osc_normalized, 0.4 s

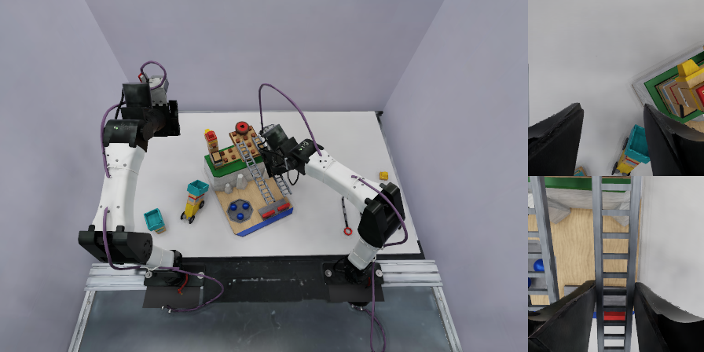R 322 -36 171, 52 27 -81, 44 -90 -2, 31. L 382 296 329, 80 -2 -60, -2 -100 0, 56. Camera -173 14 950, 51 -2 -86, -1 -100 1

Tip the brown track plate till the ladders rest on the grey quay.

[-0.014, -0.009, -0.139, 0.118, -0.245, 0.002, 0.62, 0.000, 0.000, 0.000, 0.000, 0.000, 0.000, -0.23]
